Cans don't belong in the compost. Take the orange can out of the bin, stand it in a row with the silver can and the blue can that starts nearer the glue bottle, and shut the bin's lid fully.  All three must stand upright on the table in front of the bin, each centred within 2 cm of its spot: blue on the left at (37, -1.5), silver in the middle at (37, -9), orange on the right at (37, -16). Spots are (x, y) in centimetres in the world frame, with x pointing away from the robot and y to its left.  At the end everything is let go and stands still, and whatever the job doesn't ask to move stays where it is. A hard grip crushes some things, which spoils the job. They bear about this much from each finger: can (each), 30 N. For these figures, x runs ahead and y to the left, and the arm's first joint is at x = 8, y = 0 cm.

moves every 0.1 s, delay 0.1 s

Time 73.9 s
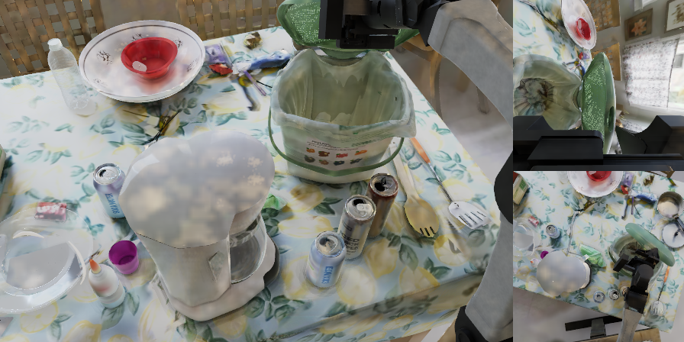C552 R548619430473554580503418557069

R495520477508501501500
R495526477509501501500
R495526481511502501500
R497525481512502501500
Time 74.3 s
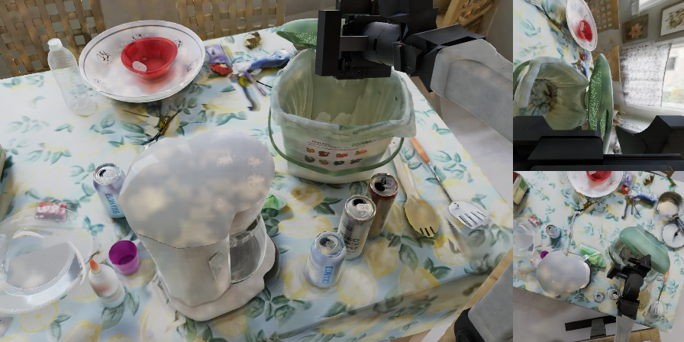C552 R547627421472549582502415552069

R496523483515502501500
R496521486519502502500
R497521487520502502500
R498508494516501501500
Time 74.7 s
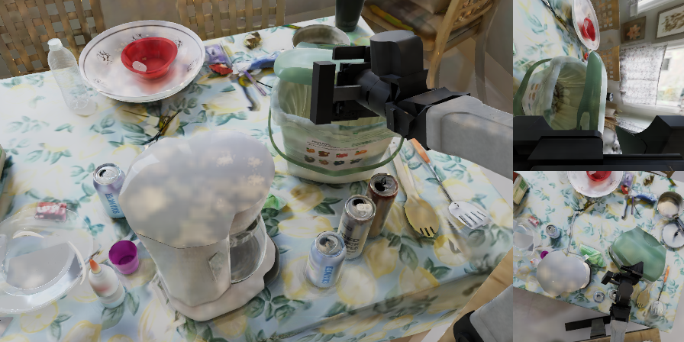C552 R546640413473543586502411545069

R499501498517501501500
R498497500518501502500
R499505497517501501500
R498511496513500500500
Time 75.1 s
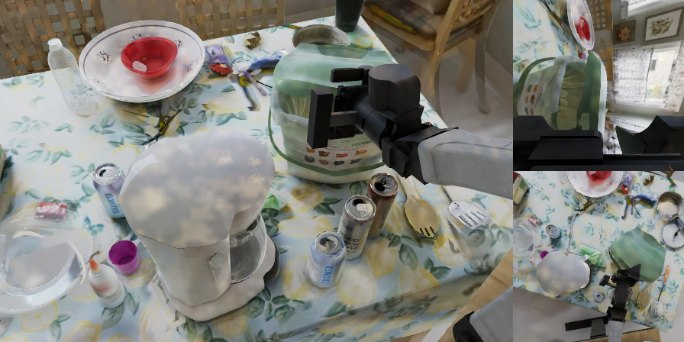C552 R546643411473532591503406534069

R498512498510500499500
R498514499508500498500
R499516498506500498500
R499518496505500498500
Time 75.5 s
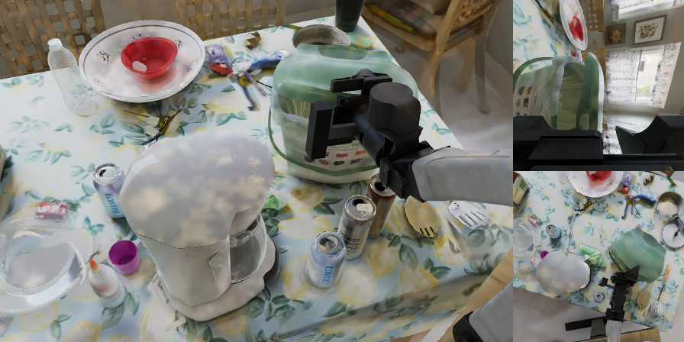C552 R546644410473522594504403524069

R499520496504500498500
R499520495504500497500
R500519496503500497500
R500516496502500497500
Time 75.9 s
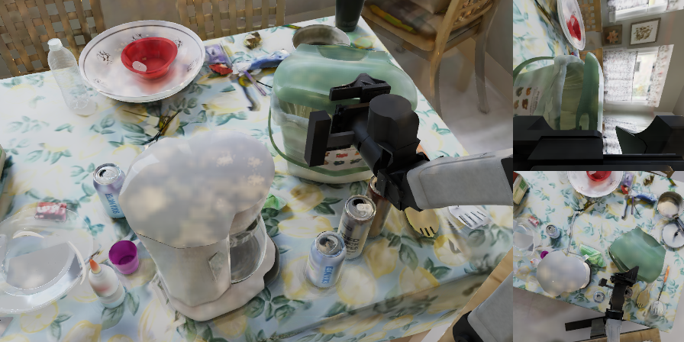C552 R546647410473518595504402519069

R500513496
R500513496
R500513497
R500514497
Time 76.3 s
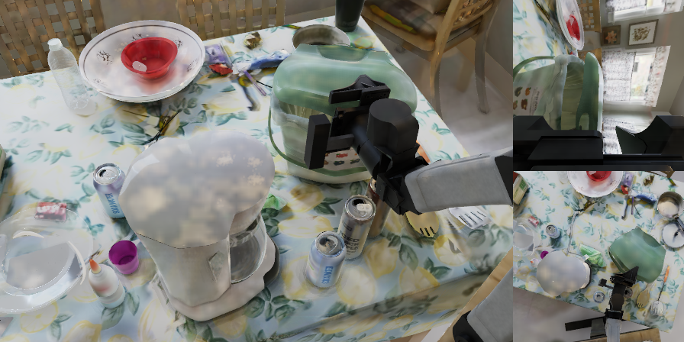C552 R546647410473515595504402517069

R500514497
R500510497
R500505499
hold
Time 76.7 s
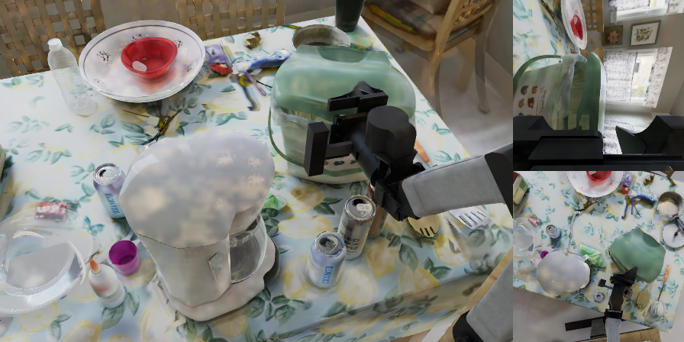C552 R546650409473517595502402518069

hold
R499500486
R497500473500500501500
R498487455
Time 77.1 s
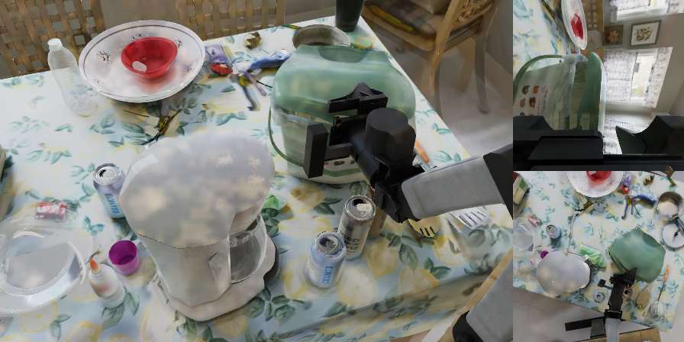C552 R545652407474518595501402519069

R500465447502501503500
R507443449503502504505
R514442452501503504505
R517473469495504500500
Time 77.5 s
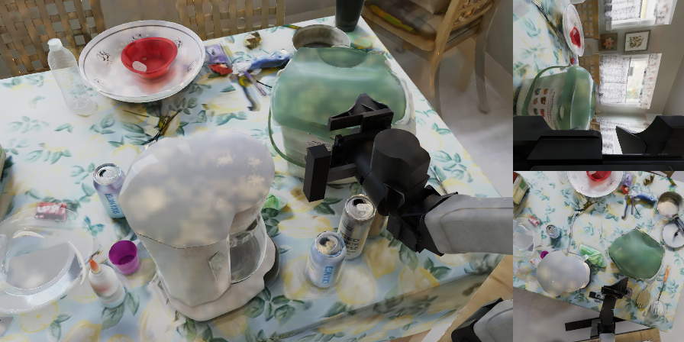C552 R543639391470511595503401512071

R513503485491504497500
R507520497489503495500
R503518499490502496500
R502510499493501499500
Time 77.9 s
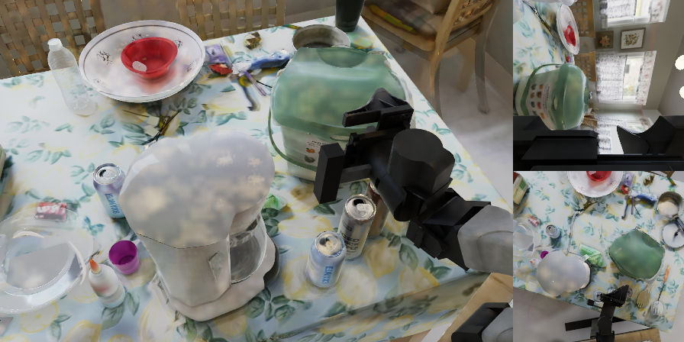C552 R546634385473512595502401513073

R501505500495501500500
R500501500497500501500
R500497501
R500495501
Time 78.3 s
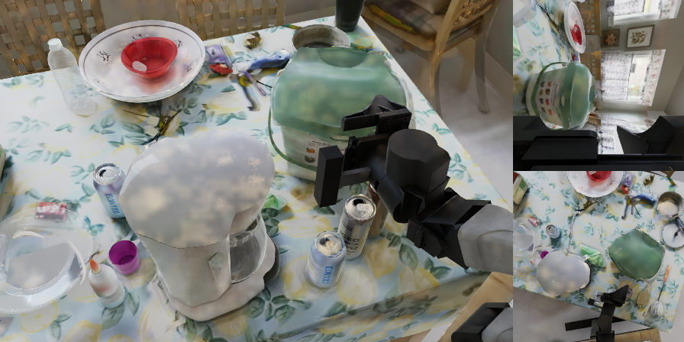C552 R547637385474517595501402518073

R500495500
R500496500
R500497500
R500497500
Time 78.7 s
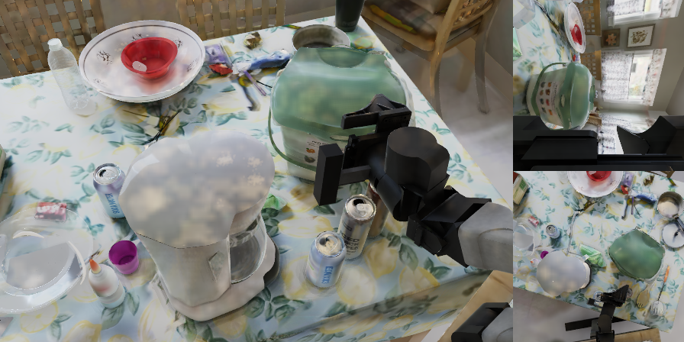C552 R547636385474518595502402519073

R499497500
R499497500
R499497500
R499497500
R499498500
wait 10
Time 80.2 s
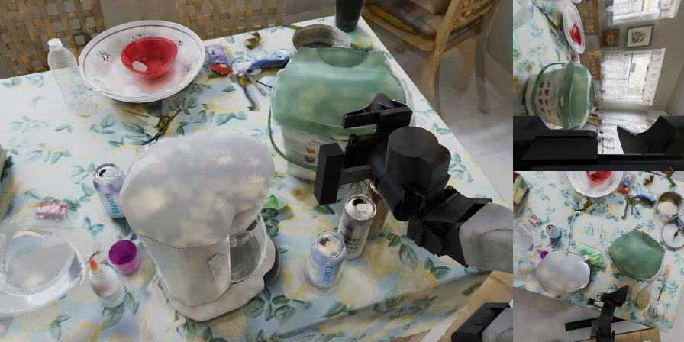C552 R547636385474517595502402518073

hold
hold
hold
hold
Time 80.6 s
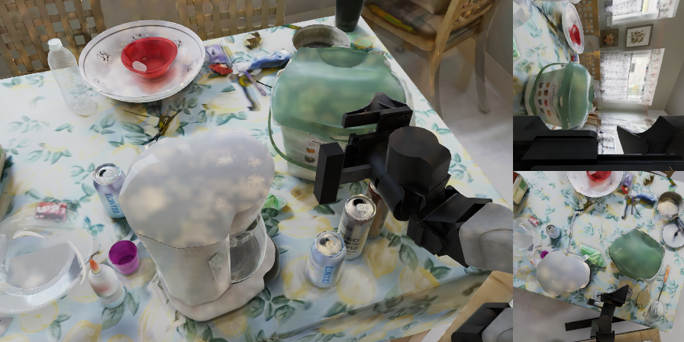C552 R547636385474517595503402518073

hold
hold
hold
hold
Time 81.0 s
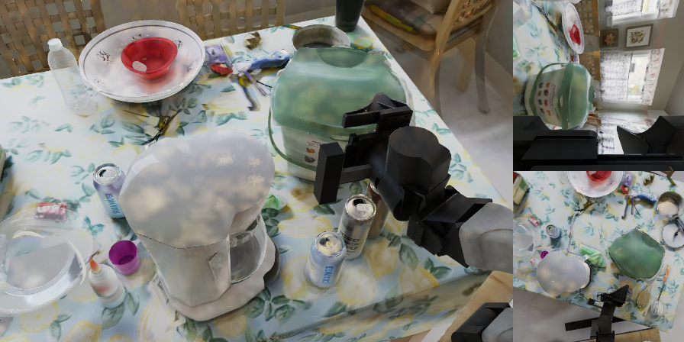C552 R547636385474517595503402518073

done
